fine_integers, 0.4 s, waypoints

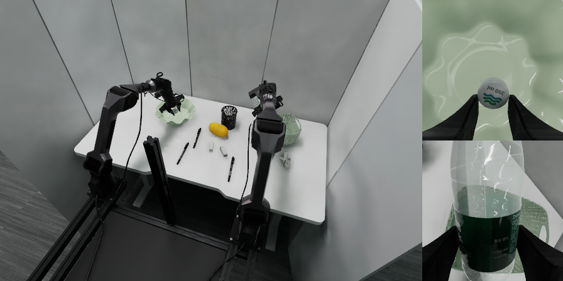R 512 -258 175, 47 -5 -88, 61 -70 37, 60. L 508 217 55, 28 -7 -96, 76 -60 27, 31. Camera -412 -293 945, 64 21 -74, 32 -95 0
51176,-25811,17461,26283,10716,6303,5996,50825,21714,5514,26294,12990,3293,3099

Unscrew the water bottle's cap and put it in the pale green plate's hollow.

51811,-28617,16692,30445,1146,5668,4479,50652,22139,2555,26918,13278,2471,2710
